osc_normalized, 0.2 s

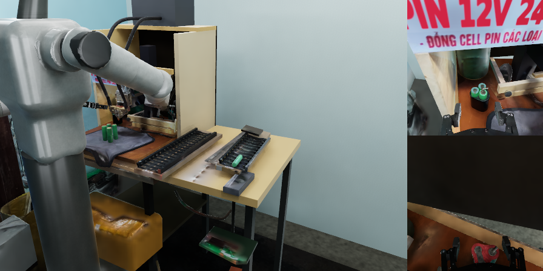R 638 152 54, 78 39 -49, 43 -90 -3, 69. L 364 324 107, 94 7 -34, 7 -100 0, 56. Camera -418 -939 515, 71 60 -36, 65 -76 0

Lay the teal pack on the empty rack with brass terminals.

[0.000, 0.000, 0.000, 0.000, 0.000, 0.000, 0.17, 0.000, 0.000, 0.000, 0.000, 0.000, 0.000, -0.60]
